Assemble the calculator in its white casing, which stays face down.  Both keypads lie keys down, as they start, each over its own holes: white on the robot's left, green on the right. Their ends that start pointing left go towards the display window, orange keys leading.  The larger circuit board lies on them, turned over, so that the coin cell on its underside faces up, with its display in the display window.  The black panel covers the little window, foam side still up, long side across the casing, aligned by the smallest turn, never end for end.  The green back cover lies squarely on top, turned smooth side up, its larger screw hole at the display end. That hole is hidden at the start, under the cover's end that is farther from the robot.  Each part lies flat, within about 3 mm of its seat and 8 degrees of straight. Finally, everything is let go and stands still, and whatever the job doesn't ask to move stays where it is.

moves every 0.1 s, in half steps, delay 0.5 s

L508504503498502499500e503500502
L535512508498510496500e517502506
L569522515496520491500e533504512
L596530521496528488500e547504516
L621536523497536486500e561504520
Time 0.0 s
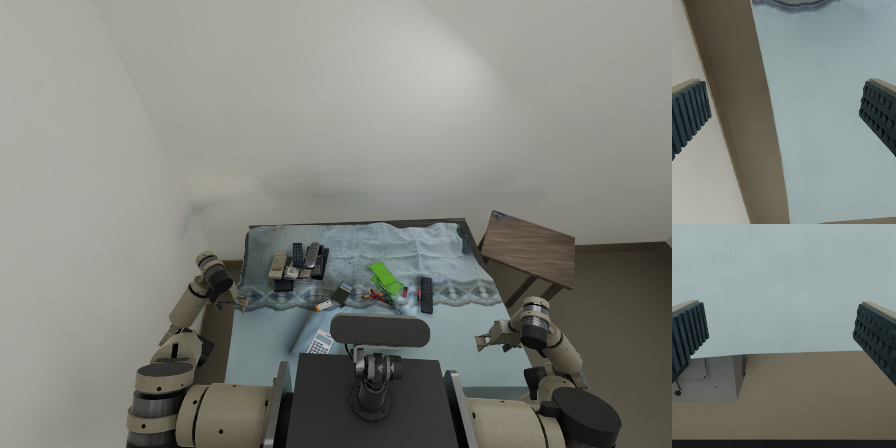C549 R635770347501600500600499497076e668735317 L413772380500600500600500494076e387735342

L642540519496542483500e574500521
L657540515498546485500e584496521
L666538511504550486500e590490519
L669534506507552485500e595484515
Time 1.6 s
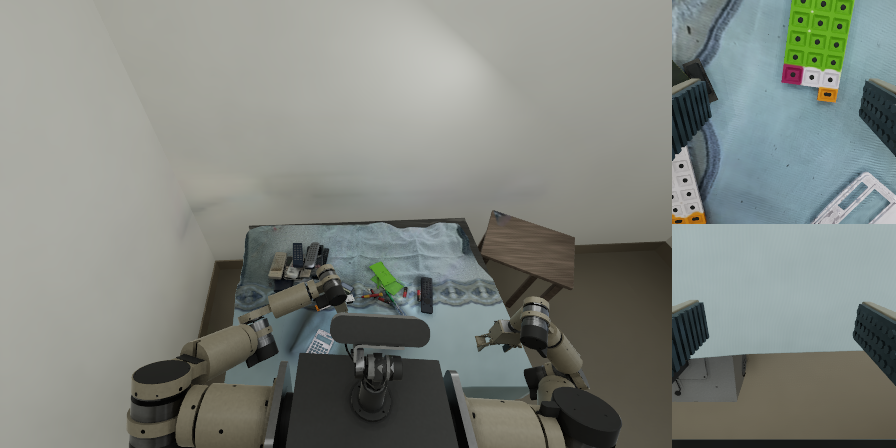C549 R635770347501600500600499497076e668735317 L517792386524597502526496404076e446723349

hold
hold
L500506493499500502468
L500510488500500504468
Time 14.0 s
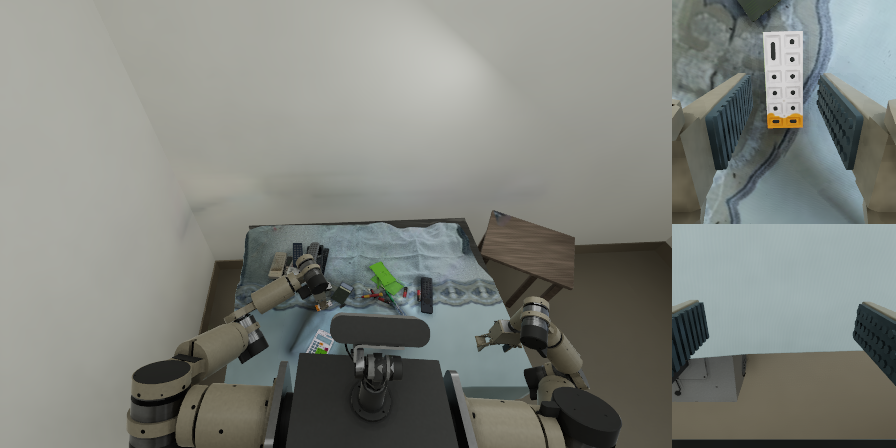C549 R635770347501600500600499497076e668735317 L493791399516598507539500408037e434727351

L502512501500496500500
L503514499
L501514498500496500500
L500512500
L500510500
L500508500
L500506500
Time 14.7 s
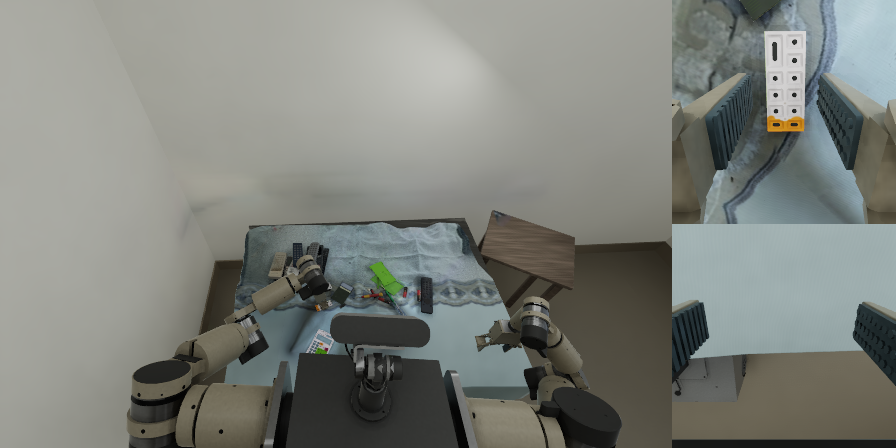C549 R635770347501600500600499497076e668735317 L493792399516598507541500409037e435727351

hold
L500502500
L500502500500500500472
L500500500500500500472
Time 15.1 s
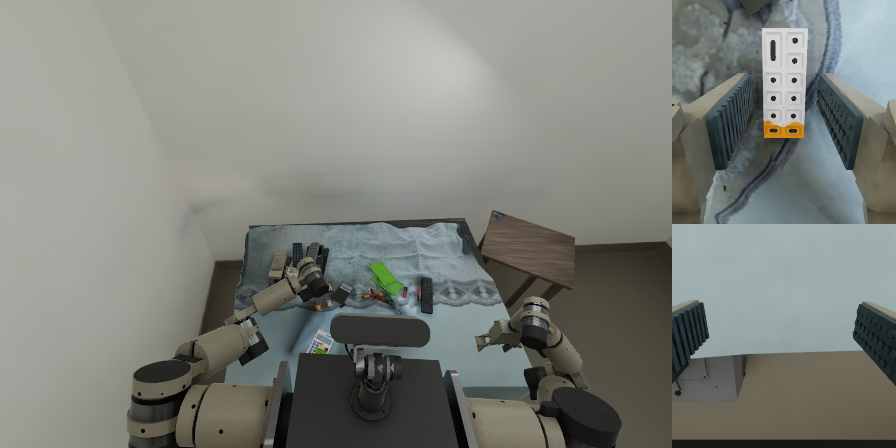C549 R635770347501600500600499497076e668735317 L494795399516598508542500409037e435728350

L500500500500500500483
L500500500500500500487
L500500500500500500487
L500500500500500500487
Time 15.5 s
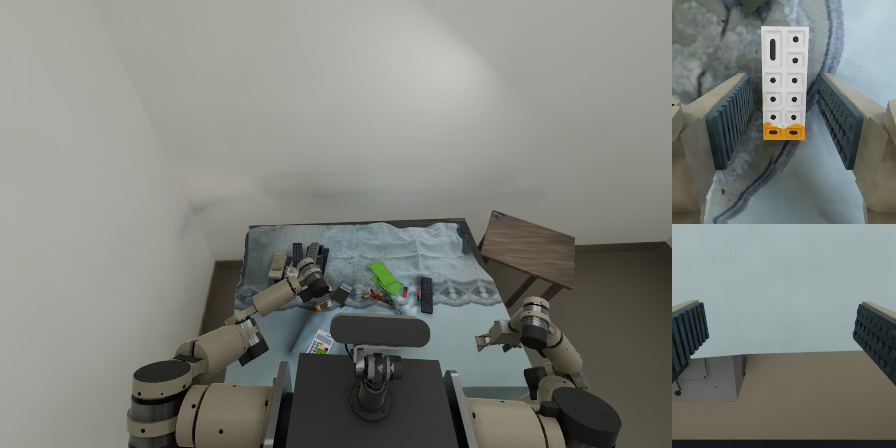C549 R635770347501600500600499497076e668735317 L494796399516598508542500409032e435729350

L500496500500500500509
L500492500
L500484500
L500476500
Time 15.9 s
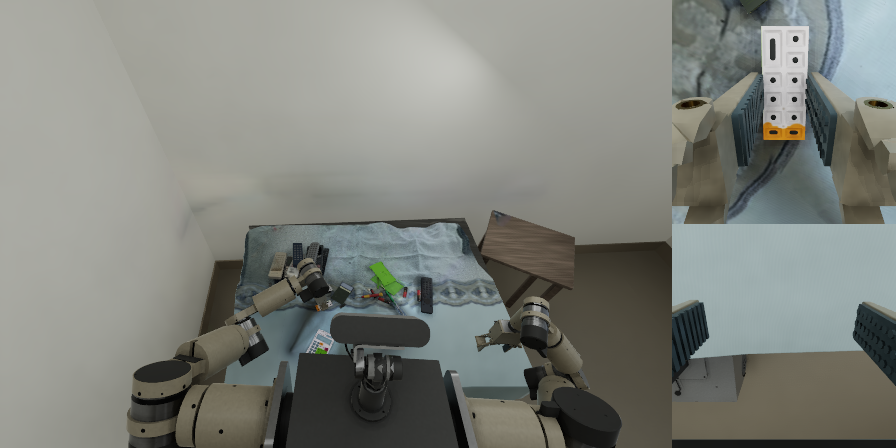C549 R635770347501600500600499497076e668735317 L494796399516598508542500409024e435729350

L501470491499514502500
L500466481501528503500
L500472481502530504500
L500478481500530504500
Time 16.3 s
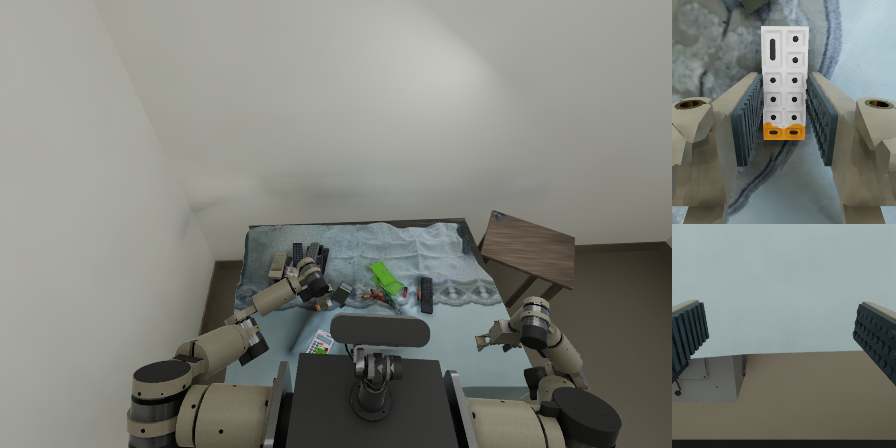C549 R635770347501600500600499497076e668735317 L493795399516598508542500409024e435729350

L500488488501516503500
hold
hold
hold
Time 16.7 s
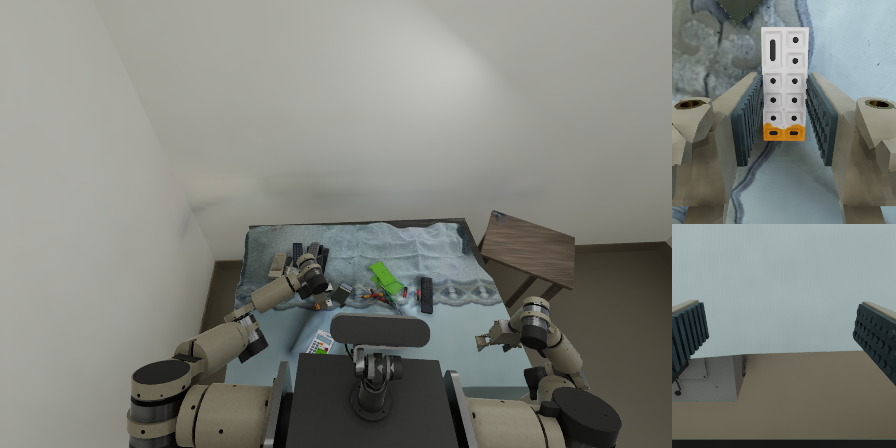C549 R635770347501600500600499497076e668735317 L493788396515599506529501404024e434726352

hold
Le500500500
L500500496500506500500e500500500
L499502490499514502500e501502498
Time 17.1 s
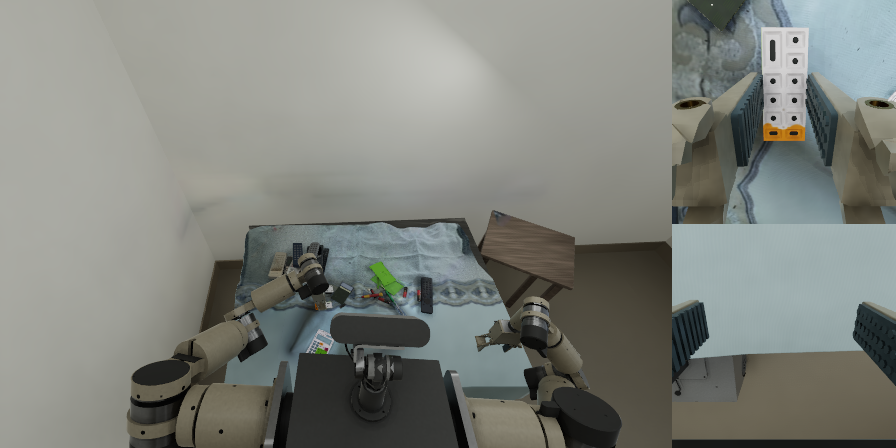C549 R635770347501600500600499497076e668735317 L494786394514599505519502402024e435725353

L499504487501520503500e504504498
L499504483501524503500e503506495
L497506479500528504500e503508495
L498506477500534504500e503508495
L499504476501540503500e504510493
L499506471499542502500e503512492
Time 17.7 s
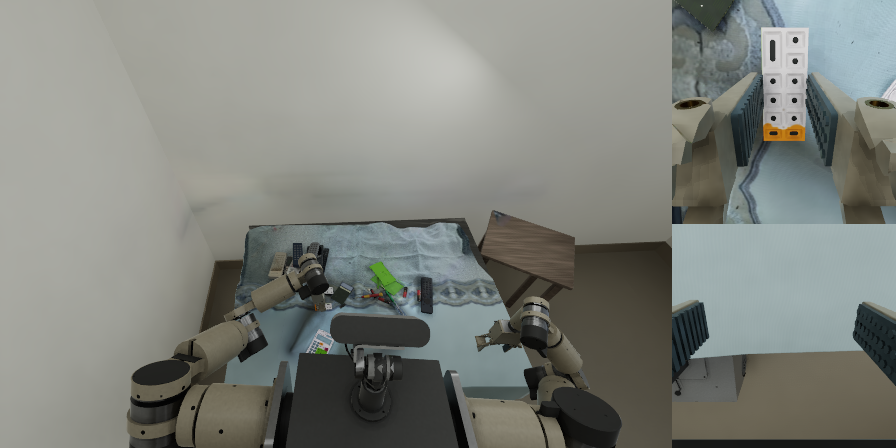C549 R635770347501600500600499497076e668735317 L493786393513599503511502401024e435725352

L497506467498544503500e505510492
L494506468500548504500e505512492
L496506469498550503500e505512492
L495504466498552503500e506512490
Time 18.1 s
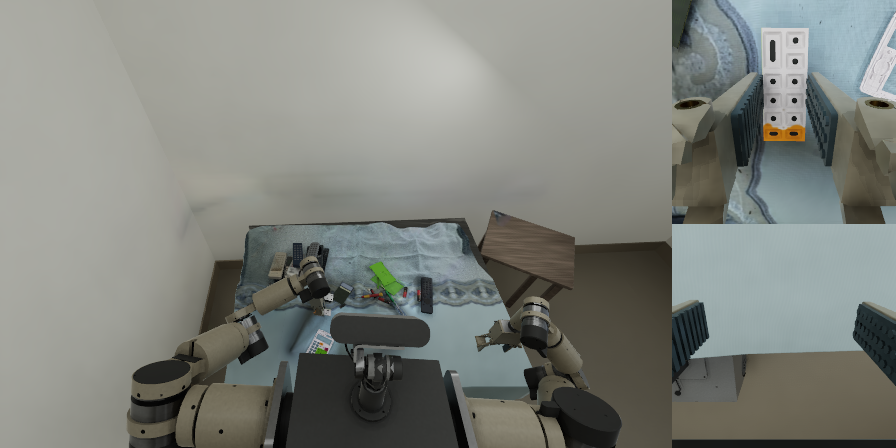C549 R635770347501600500600499497076e668735317 L493787388511599500486502401024e436727351

L497504465499554502500e504514490
L495504466497554501500e504514490
L493504467497554501500e505514489
L494504465497554501500e505514489
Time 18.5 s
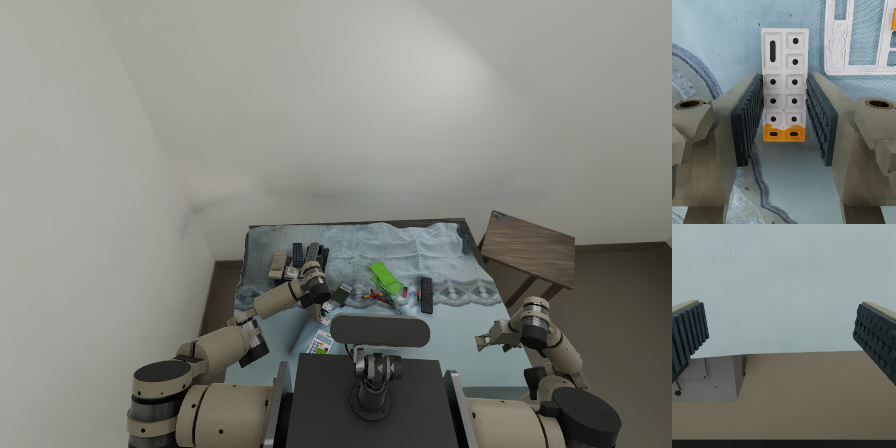C549 R635770347501600500600499497076e668735317 L492788381507600496451500413024e437729350

L493502467496554500500e506510490
L493502470496552500500e506510490
L495502471496550500500e506510490
L494500472494548498500e506510490
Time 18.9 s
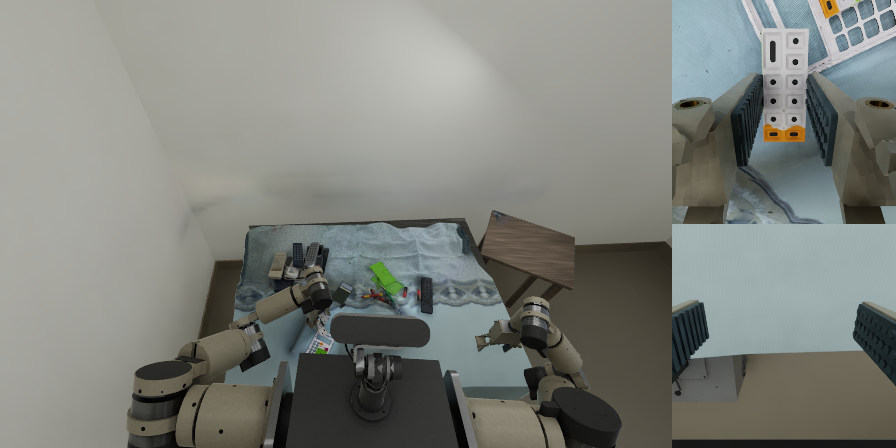C549 R635770347501600500600499497076e668735317 L490789373503600492419498441024e438732347

L493500474494546498500e505510492
L495500475497542498500e504510490
L493500477497538498500e504510490
L493500481496534500500e504506493
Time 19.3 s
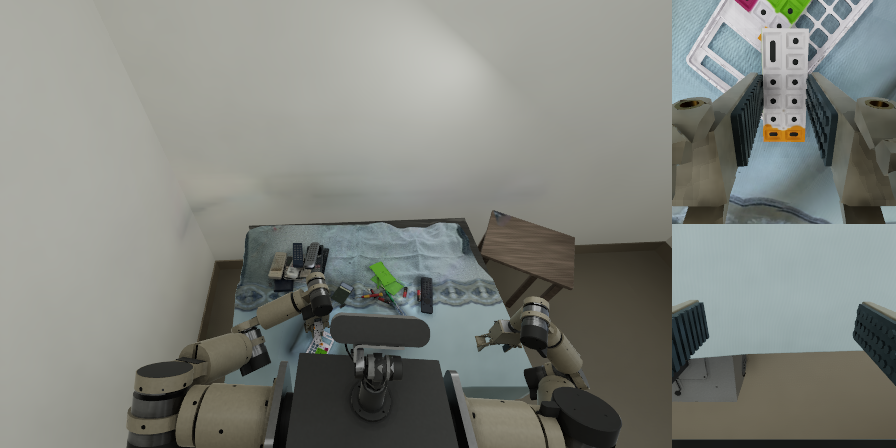C549 R635770347501600500600499497076e668735317 L489790367499599489403497475024e439734345

L495498485497530498500e503504495
L497498486497526498500e502506494
L496500488498520499500e503504495
L498500492498514499500e502504497
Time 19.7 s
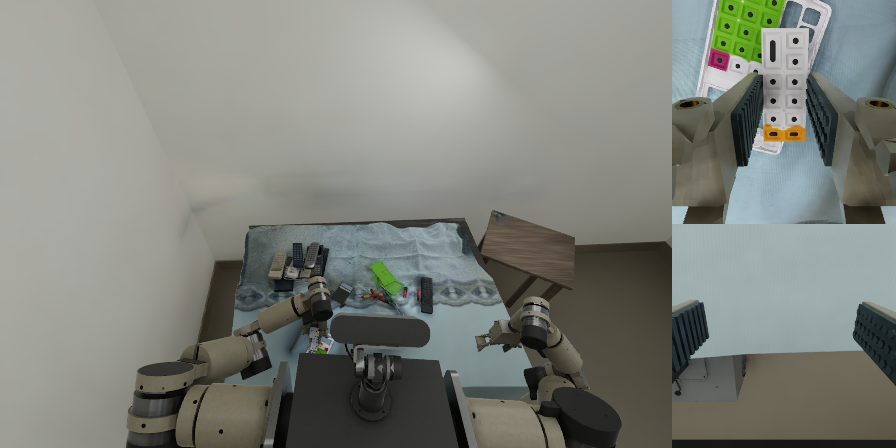C549 R635770347501600500600499497076e668735317 L487790361496599486401498516024e440736343

L500500496498508499500e501500498
L501500498e500500500
hold
hold
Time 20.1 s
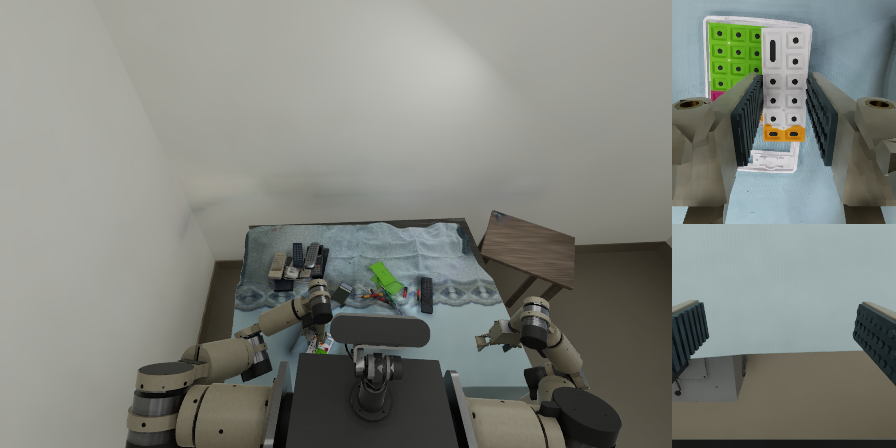C549 R635770347501600500600499497076e668735317 L486789357493599484407500537024e441738342

hold
hold
L500510500
L497520501499502502500
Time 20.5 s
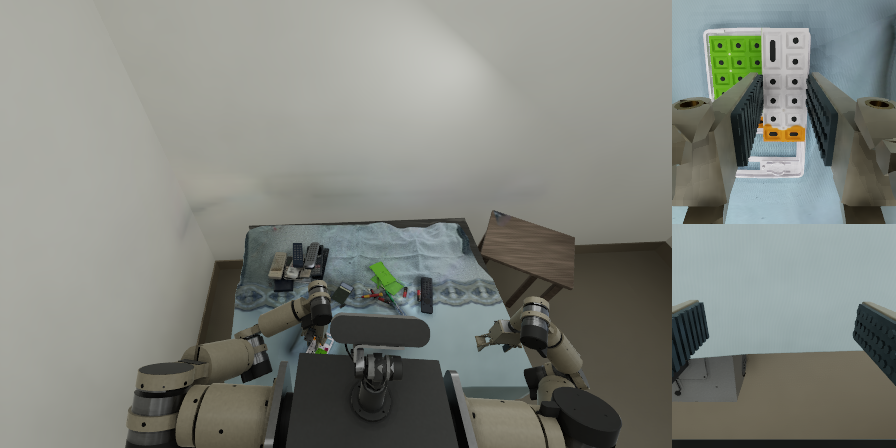C549 R635770347501600500600499497076e668735317 L486789356493598484409500542024e441738341

L497516501
L500510500
L500508500
L500506500
hold
L500502500
L500502500500500500514
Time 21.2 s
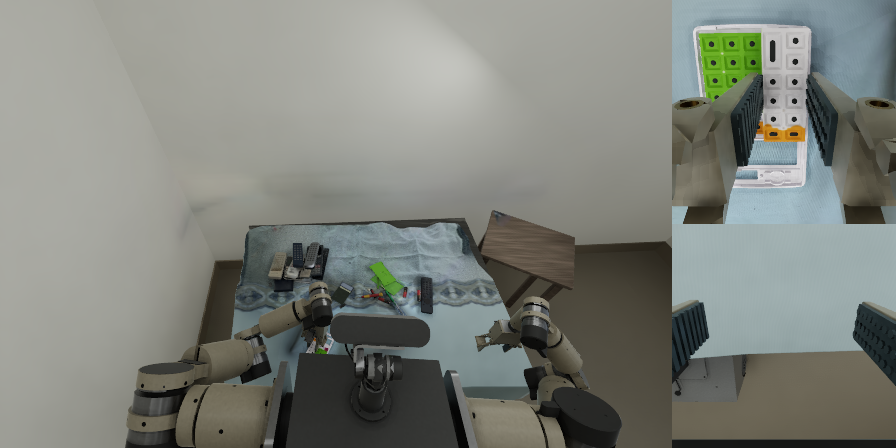C549 R635770347501600500600499497076e668735317 L486792357492598484410500543024e440739341

L500500500500500500506
hold
hold
hold
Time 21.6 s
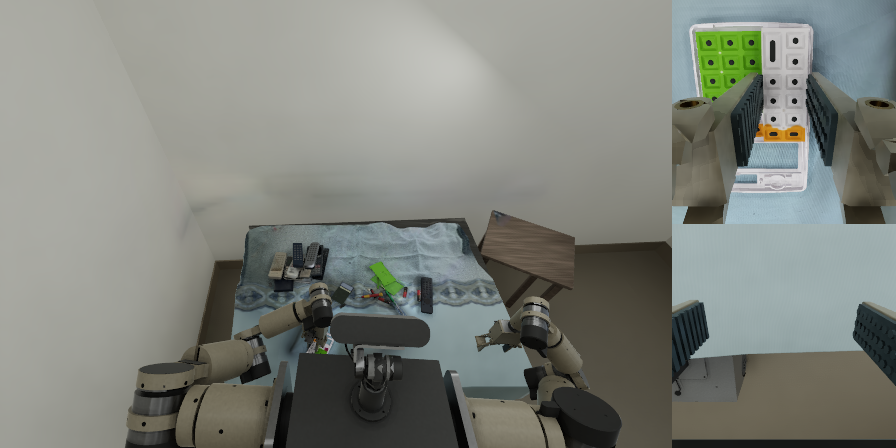C549 R635770347501600500600499497076e668735317 L486793357492598484410500543024e440739341

hold
hold
L500496500
L500492500
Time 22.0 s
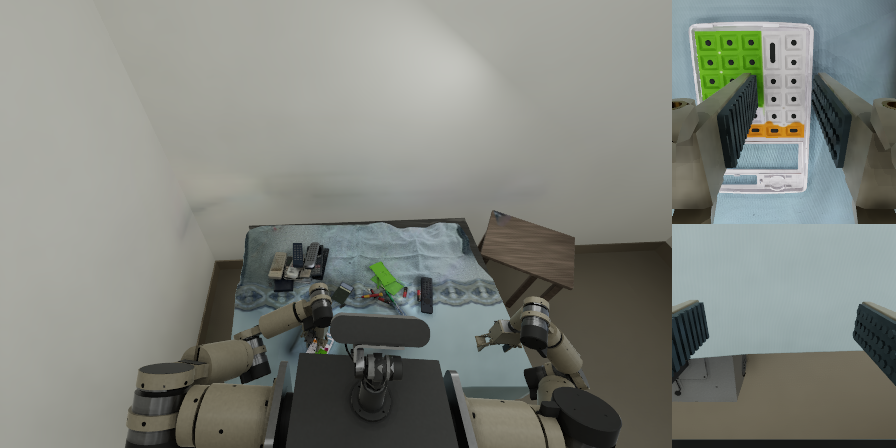C549 R635770347501600500600499497076e668735317 L486794357492598484410500543031e440739341

L500484500
L500478500
L500472500501500498508
L500466500500500500508
L502472501500500500506
L502478501
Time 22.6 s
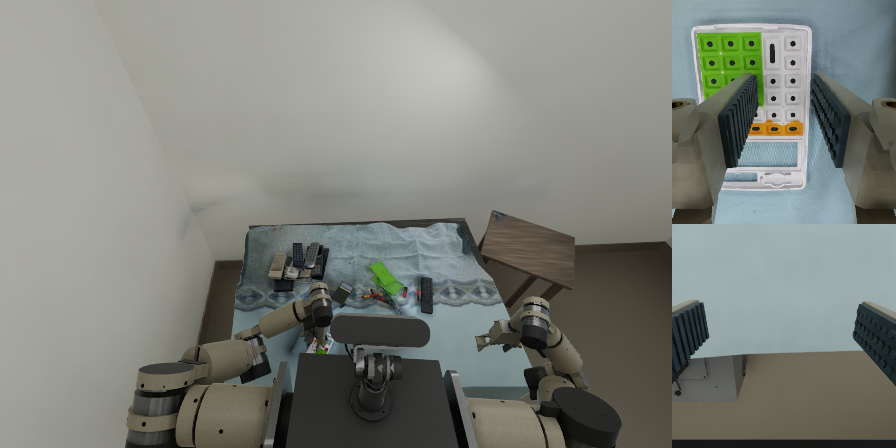C549 R635770347501600500600499497076e668735317 L486792357492598484410500543031e441739341

L500488500e493486515
Le490490512
hold
hold
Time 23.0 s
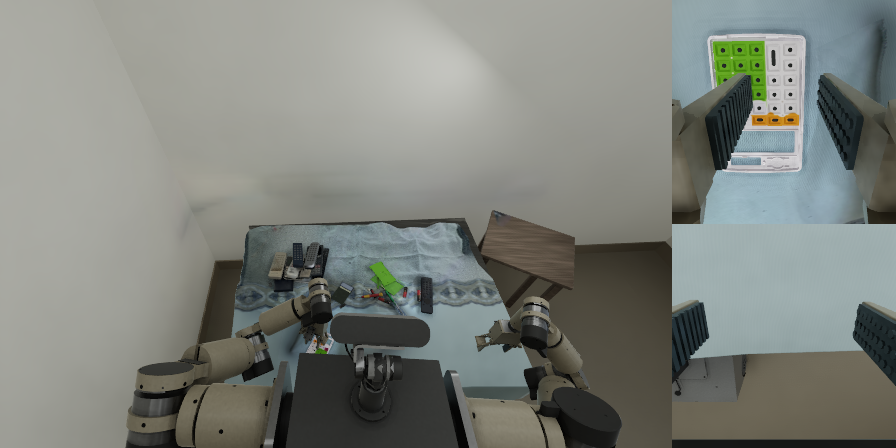C549 R635770347501600500600499497076e668735317 L485787356492598484410500543037e442737342

hold
hold
hold
L502500501e502498501
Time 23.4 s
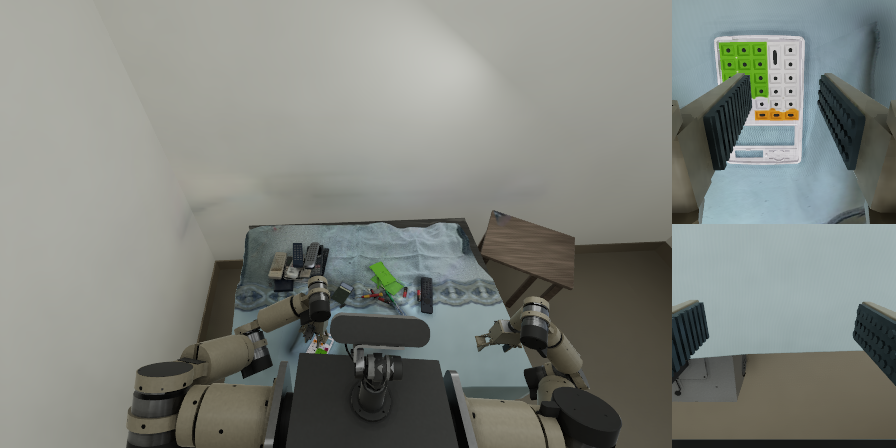C549 R635770347501600500600499497076e668735317 L486784357493598484410500543038e441735344

L503500502500494500500e502500501
L505502503502488501500e500500500
L506504506504486500500e500500500
L508504510504482500500e498500499
L510504511503476499500e500500500
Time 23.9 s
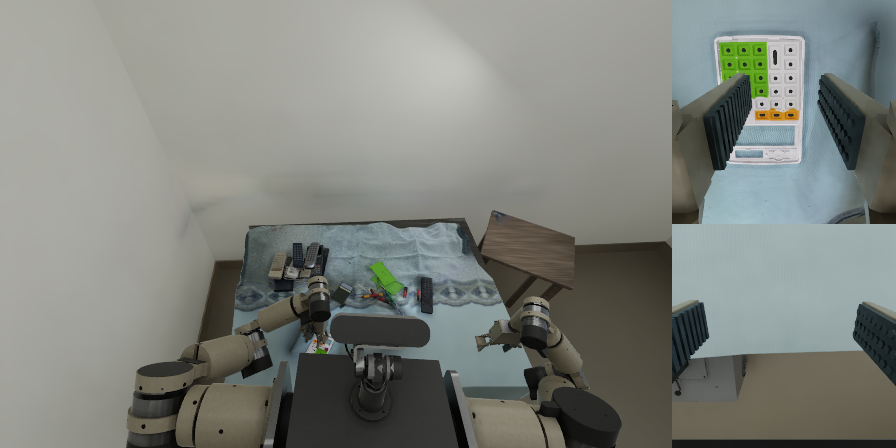C549 R635770347501600500600499497076e668735317 L486784357493598484410500543038e441735344

L510504514506472499500e500500500
L514508516506470499500e500500500
L515508517504466500500e500498500
L514506519506462499500e500498500
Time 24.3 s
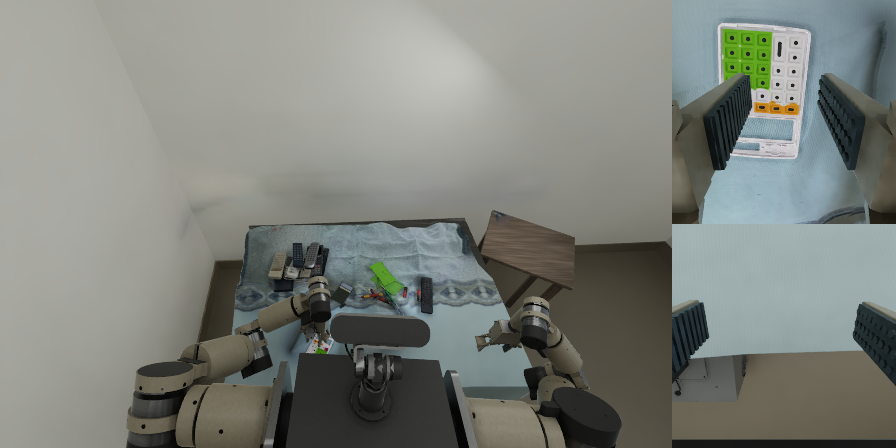C549 R635770347501600500600499497076e668735317 L487784357494599485407499536038e441735344

L515506521507460497500e497502501
L515508524506456499500e500500500
L517508525506454499500e500498500
L517506525507454497500e499500502
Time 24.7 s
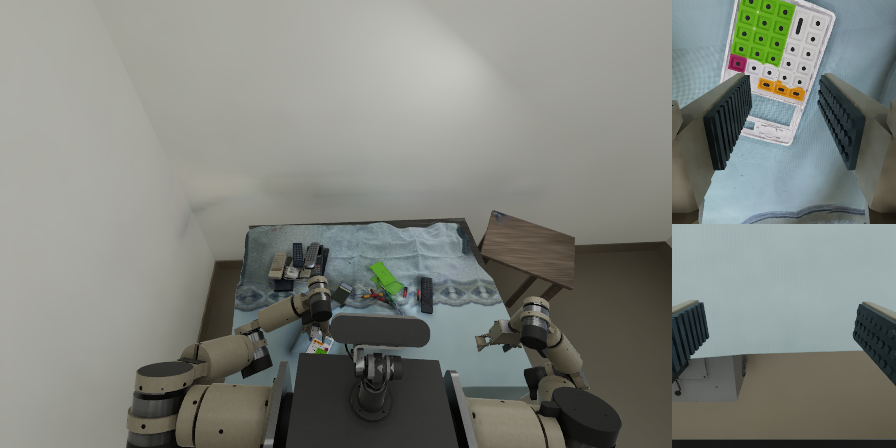C549 R635770347501600500600499497076e668735317 L489785361497599488401499515038e441735344

L517506530508452495500e497502501
L517508530506450494500e498500499
L516508531503448495500e500500500
L516506534504448493500e500498500
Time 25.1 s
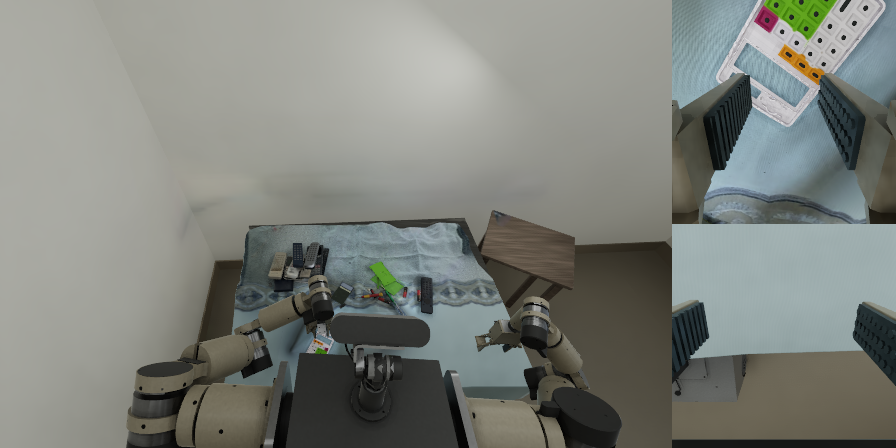C549 R635770347501600500600499497076e668735317 L493787366502600493403500477038e441735344

L518504535505448492500e499500502
L516506534504446493500e500500500
L513504535505446492500e500500500
L515502536505448489500e497502501
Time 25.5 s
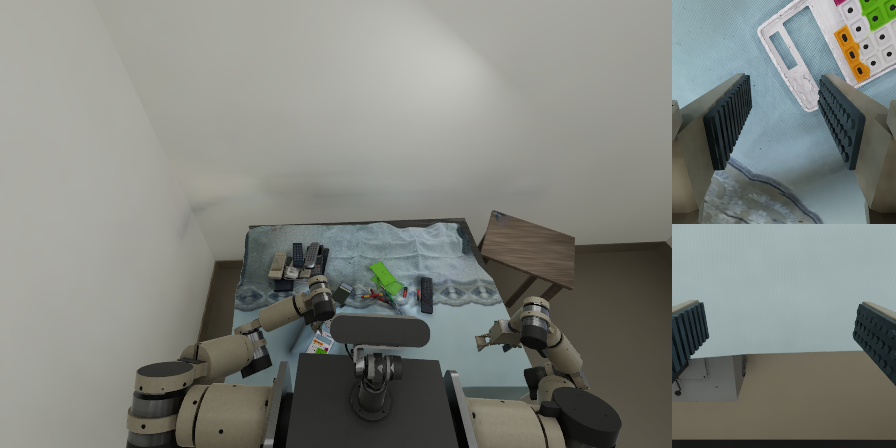C549 R635770347501600500600499497076e668735317 L497789373507600500419506441038e440735344

L515502536502448489500e500500500
L512502536503448488500e500500500
L512500536503450488500e497502501
L511500535501452487500e499498502
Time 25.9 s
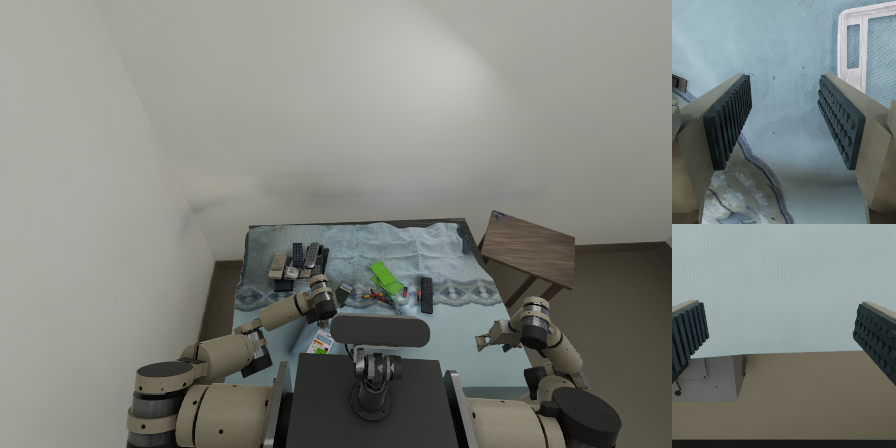C549 R635770347501600500600499497076e668735317 L501790381512599508452513413038e441735344

L512500534502452485500e497500501
L510500533501454487500e500500500
L510498533500456486500e500500500
L510496533501458484500e498500499
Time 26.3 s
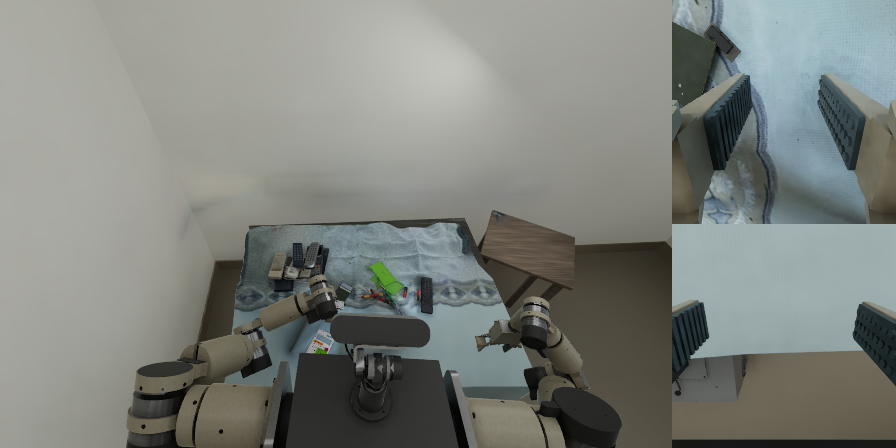C549 R635770347501600500600499497076e668735317 L504790389517597516492518402038e440735344

L507496530502462485500e497502501
L506498528500464486500e497500501
L507498526500466486500e500500500
L507496526501468487500e500500500
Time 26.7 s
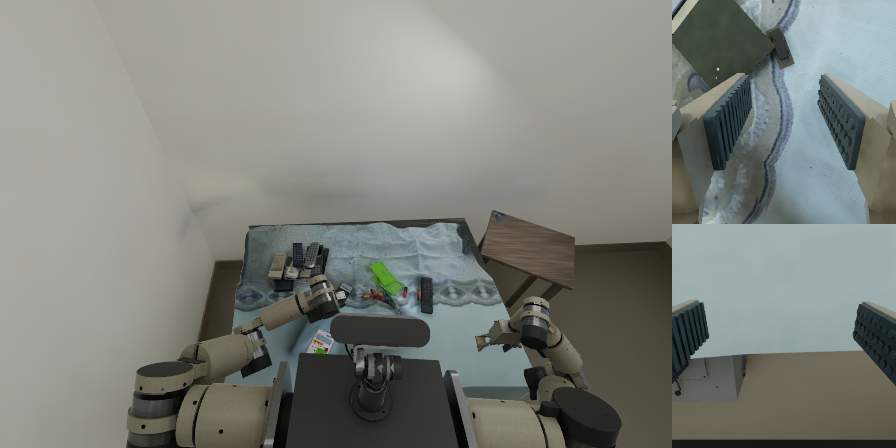C549 R635770347501600500600499497076e668735317 L507790396520595524531517407038e440735345

L505498522499472487500e500500500
L504496519499474487500e500500500
L505496518500476488500e500500500
L504498517501482491500e500500500
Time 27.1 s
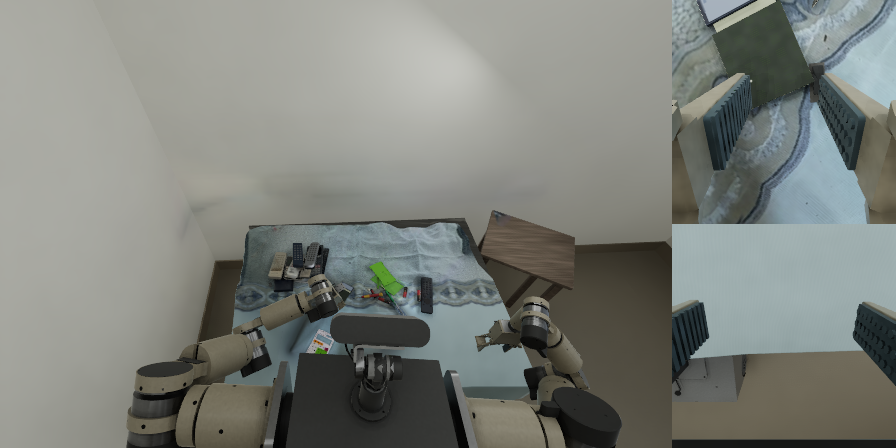C549 R635770347501600500600499497076e668735317 L509789403523592532560512421038e440735345

L501498513500486493500e500500500
L502498508499488494500e500500500
L501500506500490496500e500498500
L502500504e500500500
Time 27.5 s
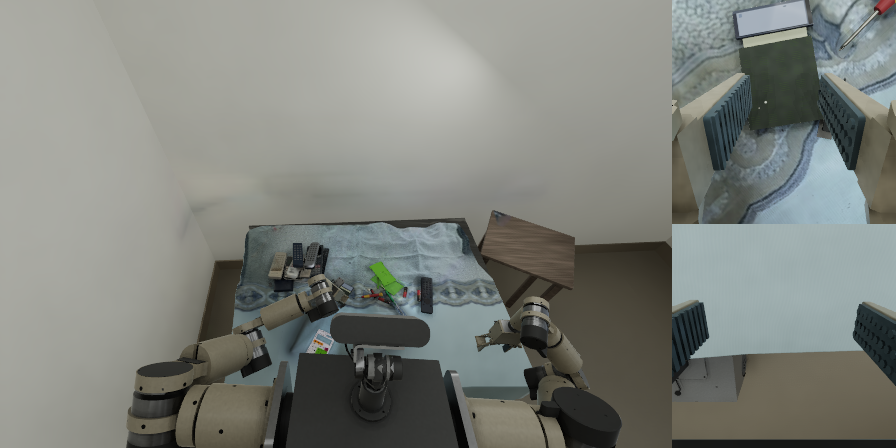C549 R635770347501600500600499497076e668735317 L510788408525590536575506434038e440735345

Le502498501
hold
hold
hold
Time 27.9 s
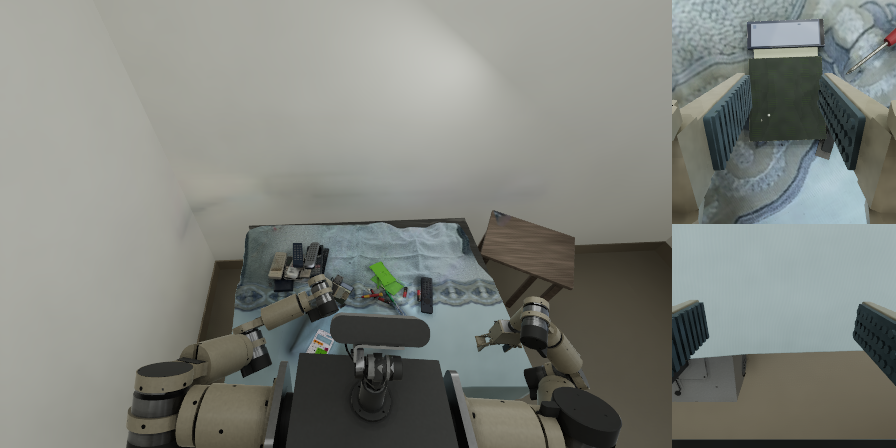C549 R635770347501600500600499497076e668735317 L511788410525588539583501445038e440735345

hold
L500510500500500500527
L500518500500500500527
L500522500498498499517
L500522500
L501520498
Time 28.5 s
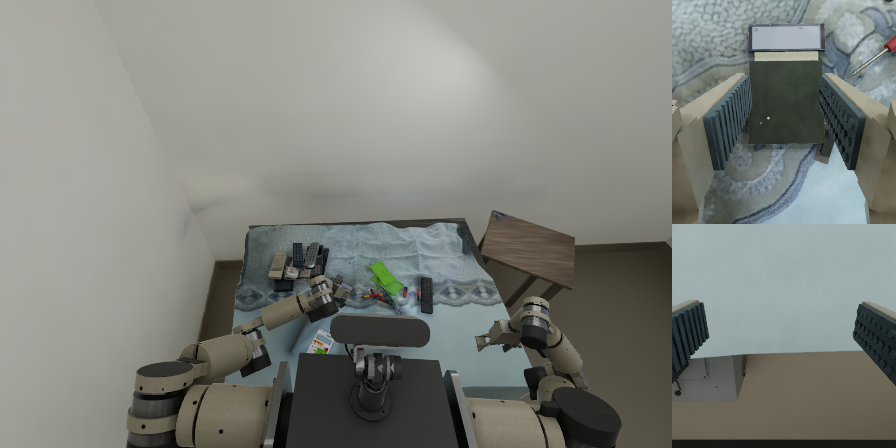C549 R635770347501600500600499497076e668735317 L511788411525588540584500446038e439735345

L501520498e511512486
L498512499e511510486
L501508498
L500508500
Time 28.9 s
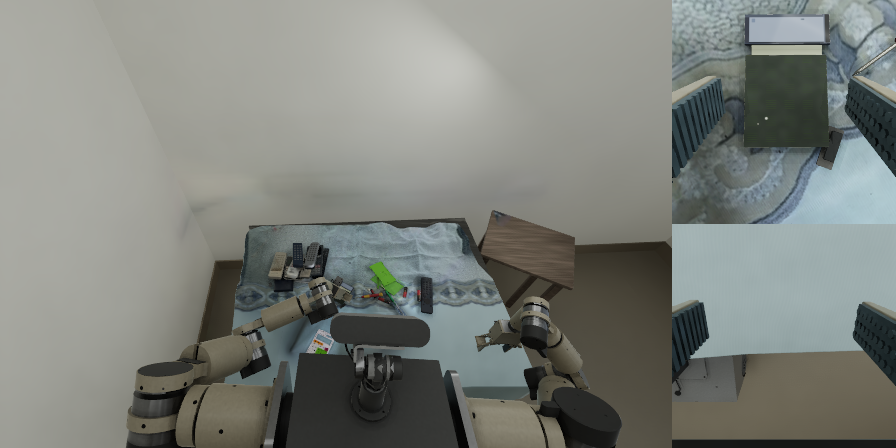C549 R635770347501600500600499497076e668735317 L511791411526588540585500447065e439736344

L500508500
L500506500
hold
L500502500
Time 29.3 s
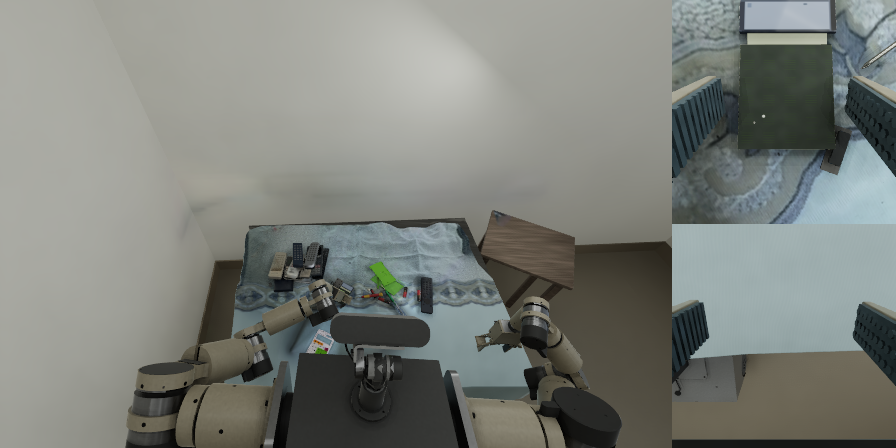C549 R635770347501600500600499497076e668735317 L511794411526588540585499447065e440738342

L500502500500500500475
L500502500499500502475
L500500500500500500483
L500500500500500500485
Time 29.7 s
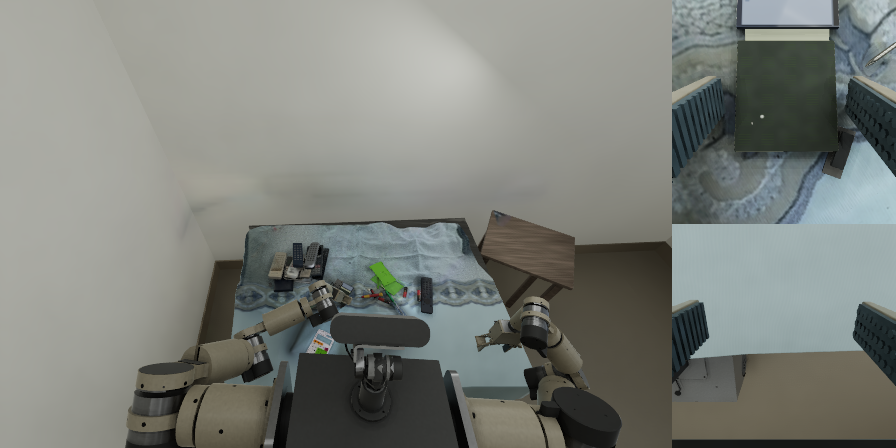C549 R635770347501600500600499497076e668735317 L511796411526588540585499447065e440738341

L500502500500500500485
L501500498500500500485
L500498500500500500508
L500496500
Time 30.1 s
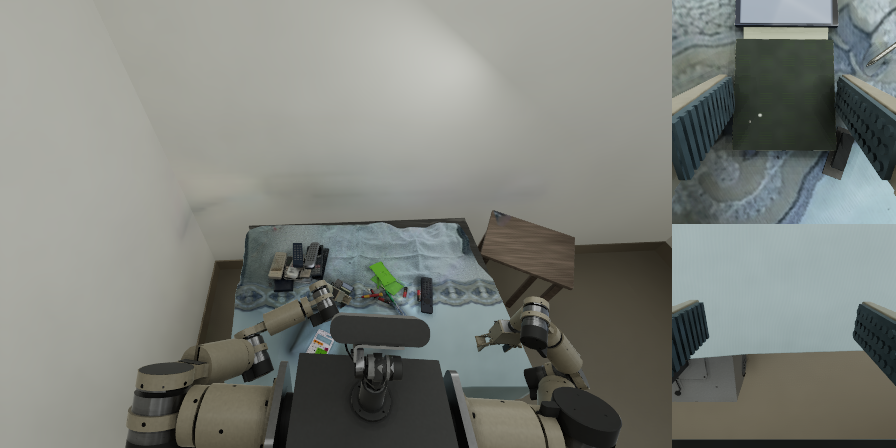C549 R635770347501600500600499497076e668735317 L511796411525588539585500447056e441738341

L500490500
L500484500
L496480507
L491478511
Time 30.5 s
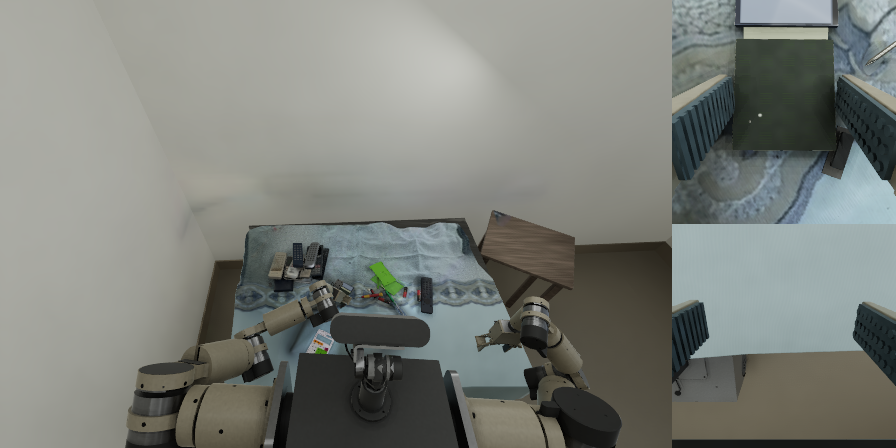C549 R635770347501600500600499497076e668735317 L511796411525588540585500447056e441738341

L490480512
L490484512
L495492508
hold
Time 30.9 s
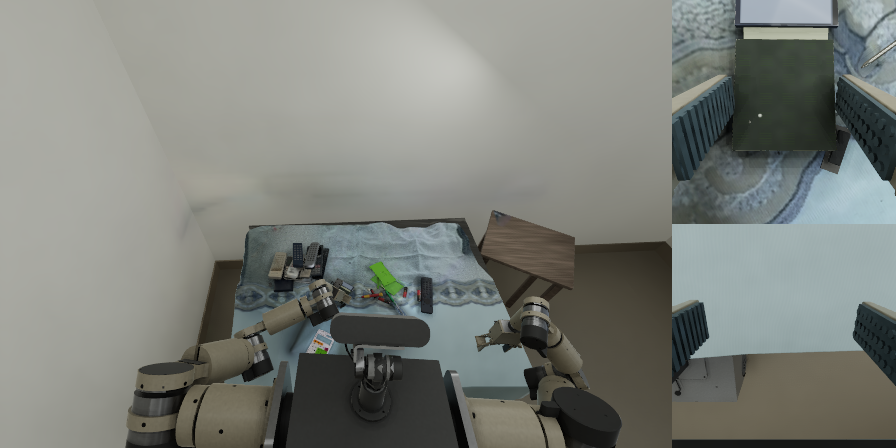C549 R635770347501600500600499497076e668735317 L511794411525588540585500447056e441738342

hold
hold
L495502504e492498505
L486508515502502501500e481494511
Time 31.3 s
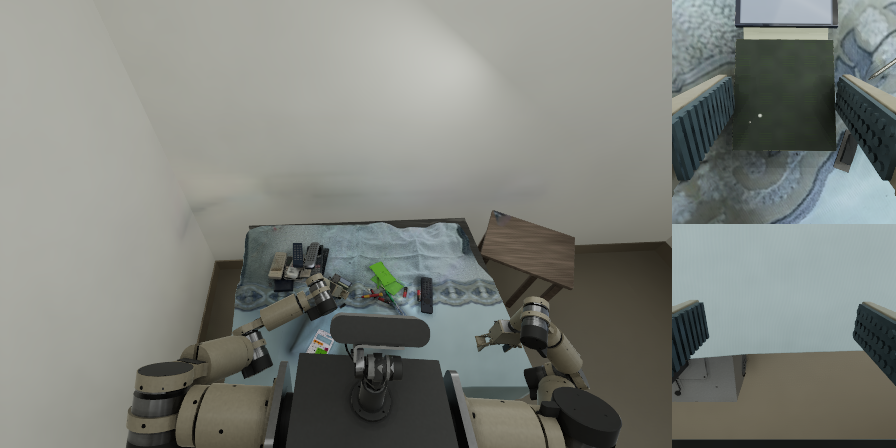C549 R635770347501600500600499497076e668735317 L509790413525588539585500447056e439736344

L484510518e480492513
L489504510e491496506
L496500502
hold
hold
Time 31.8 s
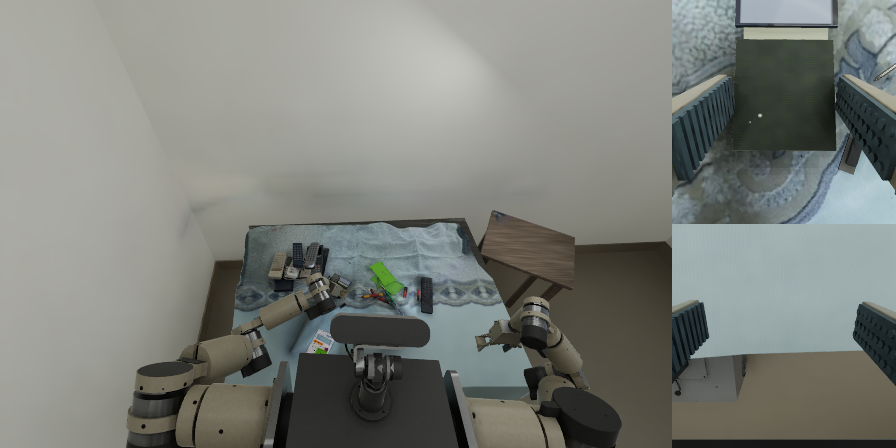C549 R635770347501600500600499497076e668735317 L508791414526588540584500446056e438736344

hold
L500508500
L500516500
L500512500
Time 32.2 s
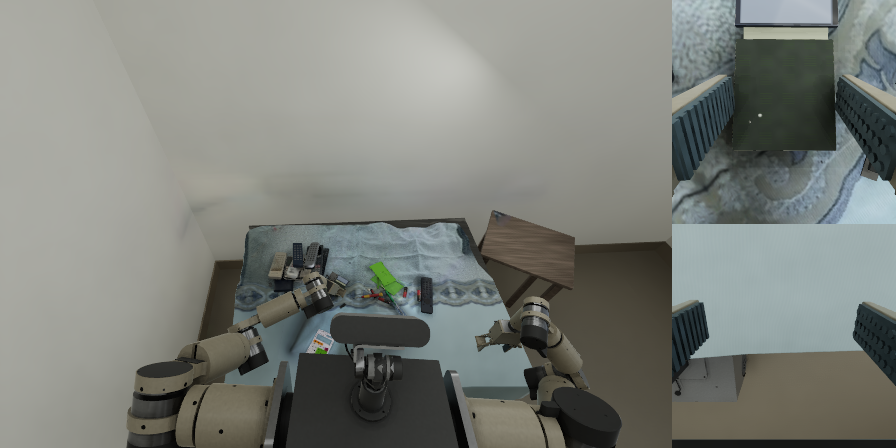C549 R635770347501600500600499497076e668735317 L506792416525588540584500446056e436735346

L500508500
L500508500
L500508500
L500506500
hold
L500502500e507506493
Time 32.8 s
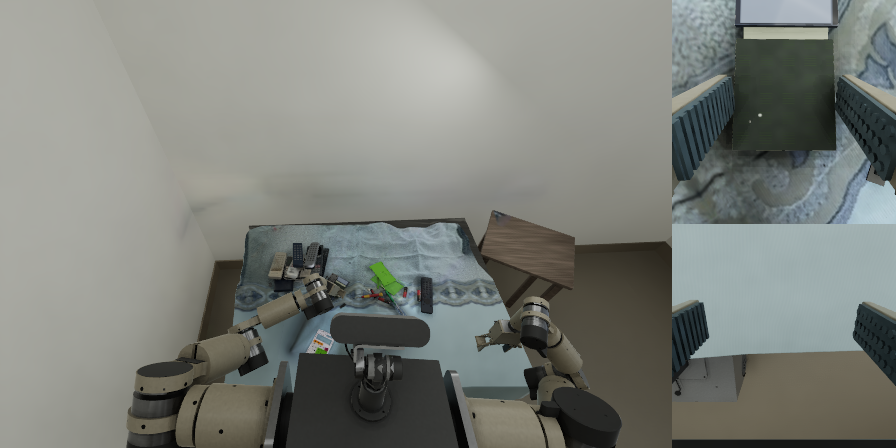C549 R635770347501600500600499497076e668735317 L506794416525588540584500446056e436736345

L500502500498500499514e507506493
L501502498498500499510
L500500500500500500506
hold
